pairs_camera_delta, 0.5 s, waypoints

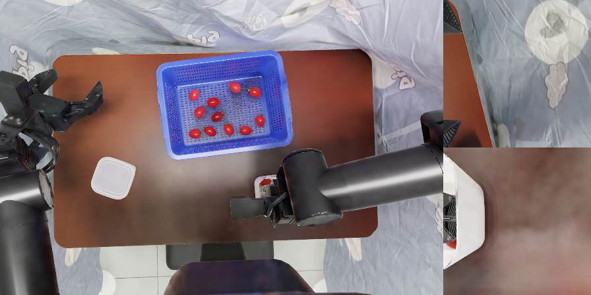R 137 136 758, -4 2 100, -4 -100 2, 0. L -344 -177 619, 17 -76 62, 96 26 5, 103. Camera 788, 3 -2 -100

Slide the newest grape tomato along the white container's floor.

R: position x=+0 y=+7 z=+0 rotation rx=-0.5 ry=+0.1 rz=-0.2
